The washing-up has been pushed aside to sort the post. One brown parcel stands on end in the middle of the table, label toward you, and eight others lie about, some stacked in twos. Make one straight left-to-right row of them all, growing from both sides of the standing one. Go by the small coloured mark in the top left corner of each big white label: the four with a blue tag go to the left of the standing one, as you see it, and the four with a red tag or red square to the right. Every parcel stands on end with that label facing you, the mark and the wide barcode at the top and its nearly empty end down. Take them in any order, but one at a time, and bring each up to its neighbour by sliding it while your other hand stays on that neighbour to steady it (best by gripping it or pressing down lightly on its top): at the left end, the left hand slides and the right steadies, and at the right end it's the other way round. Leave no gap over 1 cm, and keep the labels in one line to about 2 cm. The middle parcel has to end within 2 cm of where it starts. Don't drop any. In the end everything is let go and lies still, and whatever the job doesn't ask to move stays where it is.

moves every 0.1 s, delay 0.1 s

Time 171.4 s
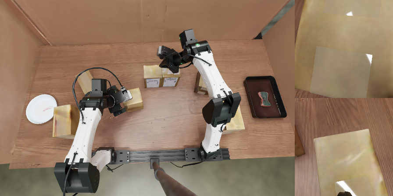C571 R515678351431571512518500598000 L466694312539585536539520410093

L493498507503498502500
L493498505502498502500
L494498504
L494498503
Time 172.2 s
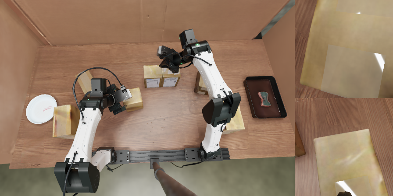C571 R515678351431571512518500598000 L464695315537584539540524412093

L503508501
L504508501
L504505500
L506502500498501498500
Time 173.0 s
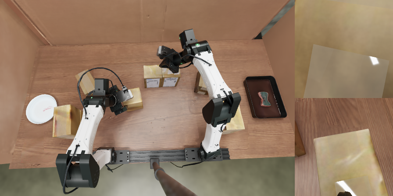C571 R515678351431571512518500598000 L465700315537587533540517410093

L513491506499507495500
L513494506499507495500
L513495505499507495500
L511492505500506495500
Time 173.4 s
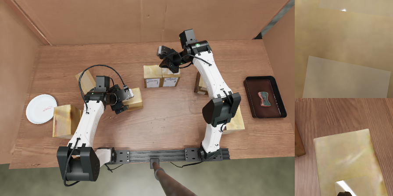C571 R515678352431571512518500598000 L467702315541587527537512408093

L511492505500506495500
L512493505499506495500
L512494505499507495500
L512494506499507495500
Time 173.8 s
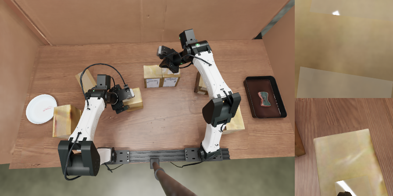C571 R515678352431571512518500598000 L468704315543587522534507406093

L513494506499507495500
L513495506498507495500
L513495506498507495500
L512495506499507495500
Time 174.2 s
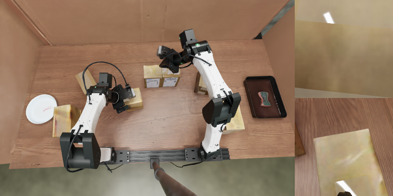C571 R515678352431571512518500598000 L470706315546588515530500405093

L511493506501505495500
L508493505502504496500
L506494503502503497500
L505497502501503498500
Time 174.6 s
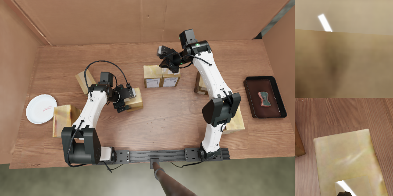C571 R515678352431571512518500598000 L471707315547587512528498404093

L504499501
L504500500
L504499500
L504499500
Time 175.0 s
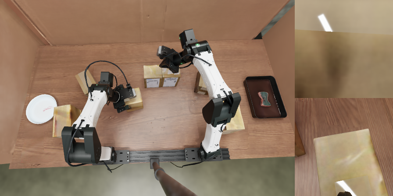C571 R515678352431571512518500598000 L471707315547587512527499404093

L504498499
L504498499
L504498500
L503499500
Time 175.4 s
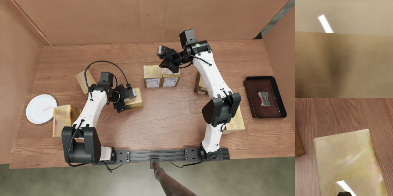C571 R515678352431571512518500598000 L471707315548587512526499404093

L503499500
L502499500
hold
hold
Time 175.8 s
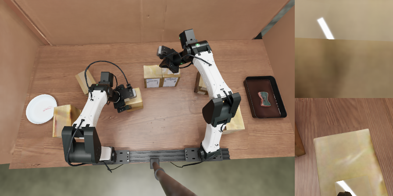C571 R515678352431571512518500598000 L472707315549586512526499403093

hold
hold
R500500498500506500500 L500499500500500501474
R500500497500512500500 L500499500500500501474
R500500491498515500500 L499493501500499501485
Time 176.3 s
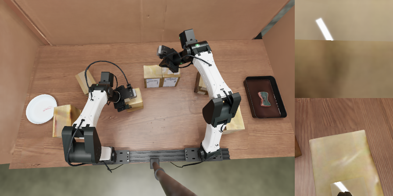C571 R515680353431571517522498598000 L472707315549586511525498403083

R499496488497516500500 L499487501500499501486
R498494489497511500500 L498480503501499501486
R496497489497506500500 L499475506503499501490
R495500491498502500500 L495467514504493502490
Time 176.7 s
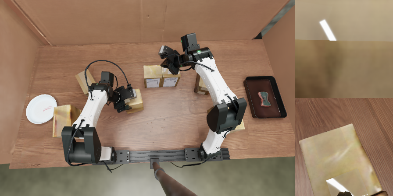C571 R517679353434571525535499594000 L472705313549587508525494403083

R495500491 L492461520503488503490
R495498492 L488464525502481504490
R495498492 L485471528501476505490
R495497493 L483480527499472505490
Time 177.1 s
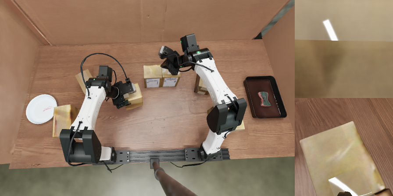C571 R516679351434571525536501593000 L471697319545588514536496407083

R497497496 L482484526498470505490
R499498498 L482486527498469505490
L483486528500469506490
L484486529501469506490
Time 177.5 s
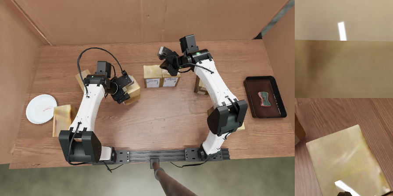C571 R516678350434571525535500594000 L467694325537590522560495420083

L486485529501469506490
L489488530501468504490
L489490531502468503490
L491494530502467502490
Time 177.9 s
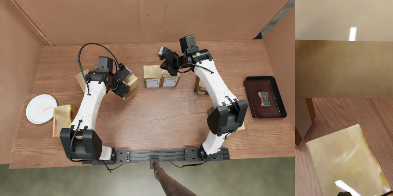C571 R516679350434571525535500594000 L466692332526592529579497438083

L492496531502467502490
L496497530503467501490
L498498531504467501490
L502497529505467502490
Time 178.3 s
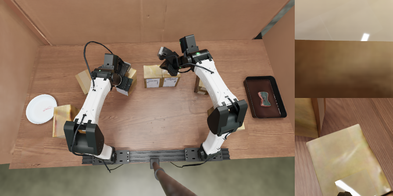C571 R516679350434571525535500594000 L467695340517592535592497462083

L504497529507467502490
L506499528509467502490
L506501526510468502490
L500499520508474502490
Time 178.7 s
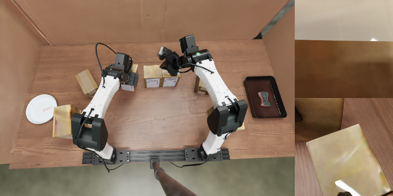C571 R516679350434571525535500594000 L473698347507591542599499486083

L494502514506480502490
L490504511506485502490
L491507509505488502490
L492512503502491503490
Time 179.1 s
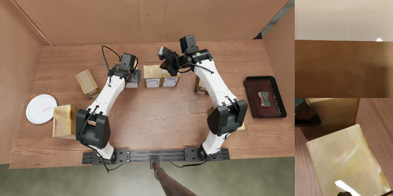C571 R516679350434571525535500594000 L474700350502588547600498499083

L492512501501493504490
L491511501501494504490
L491507501502495504490
L491507502502495503490
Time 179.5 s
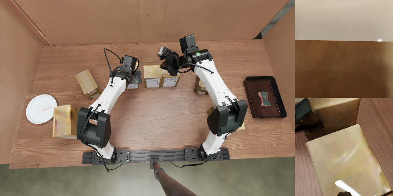C571 R516679350434571525535500594000 L475703350501588547600498501083

L491508502501495503490
L491507502501495503490
L491505501501496503490
L491503501502496503490
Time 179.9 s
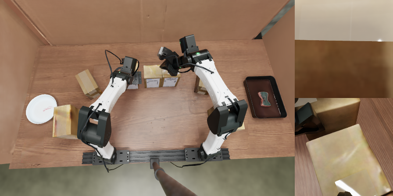C571 R516679350434571525535500594000 L474706350501589546600498501083

L491501502502496503490
L491500502502496503490
L492499502502496503490
L491499502502496503490
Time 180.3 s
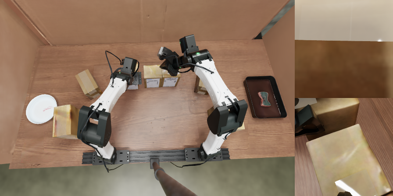C571 R516679350434571525535500594000 L474706350501588547600498502083

L492498502501496503490
L494498502501497502490
L496498501
L498498501
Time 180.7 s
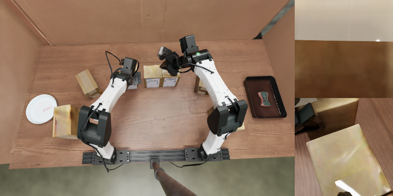C571 R516679350434571525535500594000 L473706350497588547600501504083

hold
hold
hold
R492507502 L501495506502500500490
R485515504 L502492511503500499490
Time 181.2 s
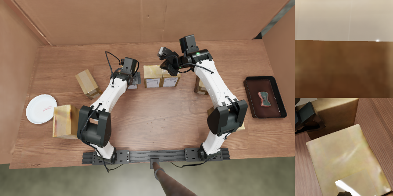C571 R515678351434570526535499594000 L473706350497588548600501505083

R480522503 L501499507501500500490
R479528503496501499500 L501507503
R483531504495502498500 L501507503
R486534505494502498500 L501507500
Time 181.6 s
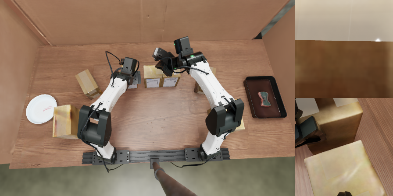C571 R508681352432568527534496594000 L473706351497587549600501505083

R493535503494502497500 L500507498498500501514
R498535502495502498500 L500507499498500500512
R500528501495502498500 L501491496500500500509
R500522500495501498500 L503477494502501499500
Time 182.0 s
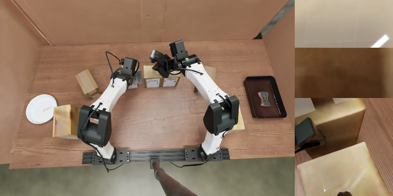C571 R506687352433569527535497594000 L473706351497587549600501505093

R500516501496501498500 L502475495
R500516501496501498500 L504462496505501498500
R499516501496501498500 L506455495506501498500
R499515501496500499500 L507453493506501498500
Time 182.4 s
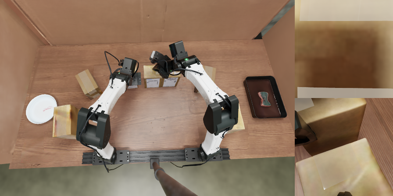C571 R507688352434570527535498594000 L472703347496589546600502505093

R499513501497500499500 L506453492507500498500
R500508501 L505457490506500498500
L504459489505500498500
L496457494506501495500
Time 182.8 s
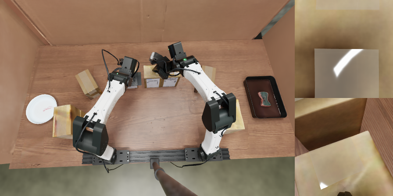C571 R506691353434571525535500594000 L472694342495589546600503505093

L489454499507501491500
R500503500 L481462508508503487460
R500506500 L472471515508505485460
R500510500 L471482519508508484460
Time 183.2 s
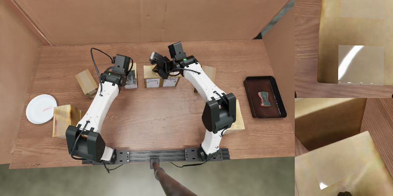C571 R506692353434571525535499594000 L465686344501586551599494508055

R500512499 L474489517506511484460
R501513498 L477494516505513485460
R502513496 L479499516505514486477
R502511496 L485506525504515489500
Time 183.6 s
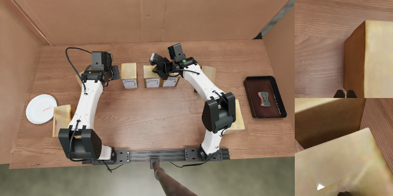C571 R506694353433570526535499594000 L452686349514583555598480505000

R503509495 L490508533504517492500
R504509495498501498500 L496504531505515495500
R504509495498501498500 L503511523505516492500
R504509495497501498500 L508518516505518489500
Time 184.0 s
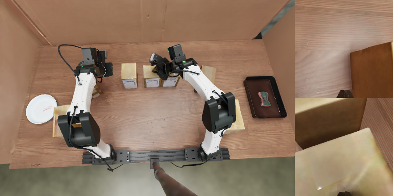C571 R506694353433569526535498594000 L448692358524582553597474495000

R504509495497501498500 L510523513503518488500
R504509496497501498500 L512528505503518485500
R504509496498500498500 L513528501504518482500
R504509496498500498500 L515530492505518478500
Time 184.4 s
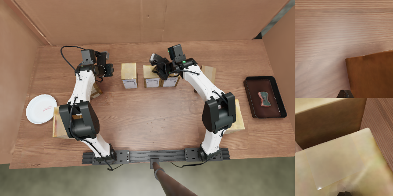C571 R506694353433569526535498594000 L449701361540577550591464482000

R504509496498500498500 L517535484503518475500
R504509495497501498500 L526529481503517476500
R504508496497501498500 L533518482505516477500
R504509496498500498500 L535499488506512484500
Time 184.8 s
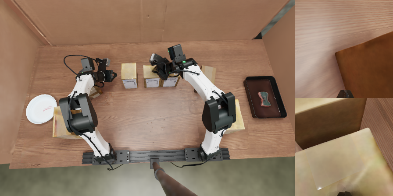C571 R506694353433569526535499594000 L453713358560566546580448470000

R504508496498500498500 L533487493506508491500
R504509496498500498500 L531486496504505494500
R504509496498501498500 L532485496503504495500
R504509496497501498500 L529483497503503495500
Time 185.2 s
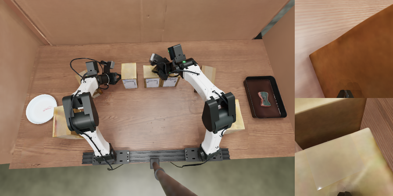C571 R506694353433569526535499594000 L461714357565561545576445465000

R504509495497500498500 L525483498502502496500
R504508496498500498500 L524485497502502497500
R504508496498500498500 L522486497502501497500
R504508496498500498500 L516486497502501498500
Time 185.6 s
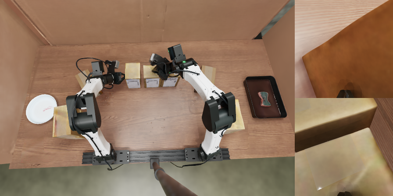C571 R506694353433569526535499594000 L467713357566560545575444464000

R504509496498501498500 L512486497502501498500
R504509496497501498500 L510486498502502498500
R504509495497500498500 L510486497503502498500
R504509496498500498500 L511486497503502498500
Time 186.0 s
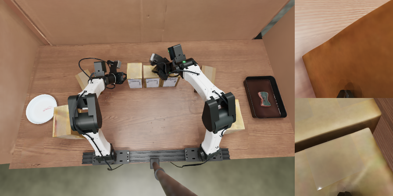C571 R506694353433569526535499594000 L469714357566560545575443466000

R504508496498500498500 L510489497502502498500
R504508496498500498500 L508492496501503498500
R504509495497500498500 L507494496501503498500
R504508496498501498500 L507497496500503498500
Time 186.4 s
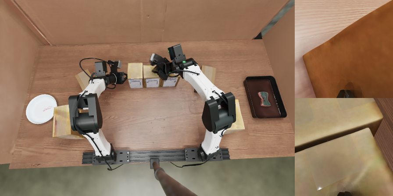C571 R506694353433569526535499594000 L469714357566561545575443466000

R504508496498501498500 L507500496500503498500
R504509495498500498500 L507500496500503498500
R504509495498500498500 L507500496500503498500
R504509495498500498500 L507499496500503498500
R504509495497500498500 L507499496500503498500
R504509495497500498500 L507499496500503498500
R504508496498500498500 L506499496500502498500
R504508496498500498500 L504500496500502498500
R504508496498500498500 L502499497
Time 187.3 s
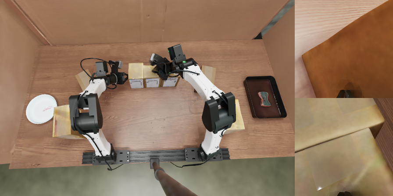C571 R506694353433569526535499594000 L471714356567560543574442466000

R504509496497501498500 L501498499
R504508496497501498500 L501498500
R504509496498500498500
R504508496498500498500
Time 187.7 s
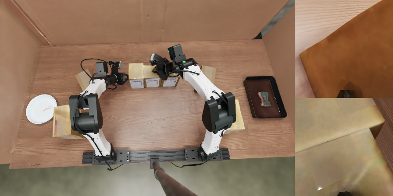C571 R506694353433569526535499594000 L471714356568560543573442465000

R504508496498500498500
R504509496498500498500
R504509496497501498500 L493499502500498499500
R504509495497501498500 L486499503500497500500
R503493497501500499500 L482499503500496500500
R502478499505500500500 L480499504500495500500
R502466501508500502500 L478500505500494500500
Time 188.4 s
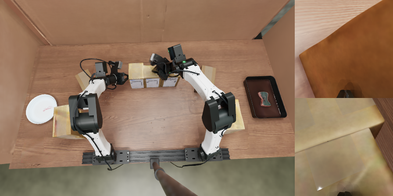C571 R506694353433569526535499594000 L469713356568558544573441465000

R502460500509500502500 L474491503500495502500
R502454499510500503500 L471481501500496503500
R501457500510500503500 L474468500501496505500
R500463501509500503500 L478451506507497506500
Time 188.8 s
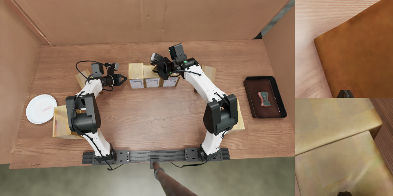C571 R506689352433568528536496593000 L464714353568562540573438472000

R500471501508500502500 L479441506510497505500
R500475501507500502500 L476443503510497504500
R511467501505503502500 L473450499508497502500
R522459500503507501500 L473453497507498501500
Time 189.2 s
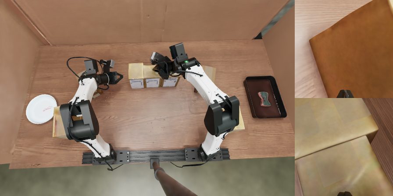C571 R507688352433568529536495593000 L460701350567561543574439471000

R534461500500512501540 L475456498506499501500
R543466506499517501540 L477457499507499502500
R548474509497520500540 L483466503508499503500
R548483506495521500540 L487474505508499503500
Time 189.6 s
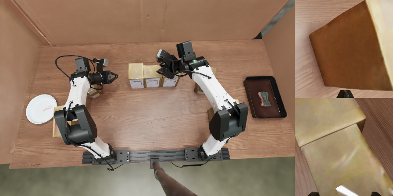C571 R517680350438570534548499588049 L456693348568560543573438471000

R548489503494521500540 L490480505506498503500
R549493501493522500526 L490482505505498503500
R549494500494522500510 L489483505504497503500
R549495499494522500500 L489483505504497503500
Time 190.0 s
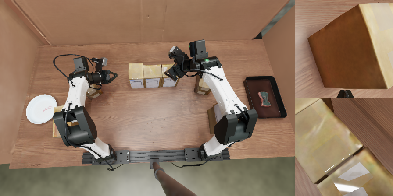C571 R531679351446574541565505576093 L456692348568559543573439469000

R549496498494522500500 L491485505504498503500
R549497498495522500500 L494491503503498502500
R549499497495522500500 L496498501
R549500496494522500500 L497502500
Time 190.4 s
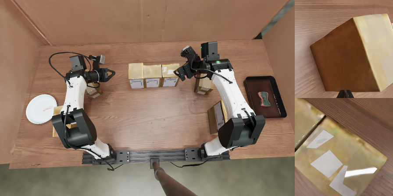C571 R546680350456577546580510560093 L454688349567558547574441467000

R548502496494522500500 L498503500
R548503496495522500500 L499503500
R548504495495522501500 L500503500
R548505494495522501500 L500503499
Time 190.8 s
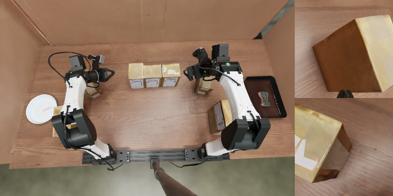C571 R560683349466581548591514540093 L453688350566559547575442468000

R547504493496523501500 L501503499
R547504493496523500500 L501503499
R547503493497524500500 L501503498
R548503494498524500500 L501503498
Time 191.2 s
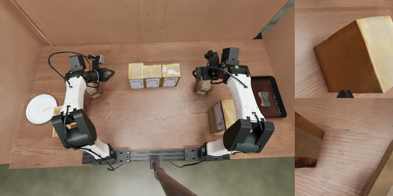C571 R574687346477584549597517518093 L453688350566559548575442468000

R546504494499524500500 L501503498
R542503495499523500500 L501502499
R534502496500519500500
R525504500501515500500
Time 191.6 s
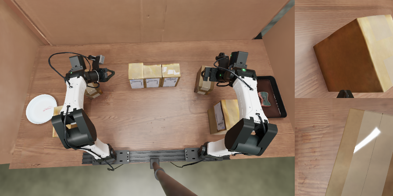C571 R585691345487586550598517496093 L453688349566559547575442468000

R519506502501511500500
R515508503501509500500
R514507503500508500500
R511509502499506500500
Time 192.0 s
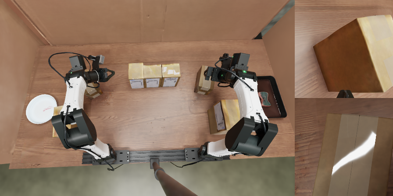C571 R588692346491585552598518488093 L453688349566559547575442468000

R509510503499505499500
R508513504499504499500
R506514504498503500500
R504514504
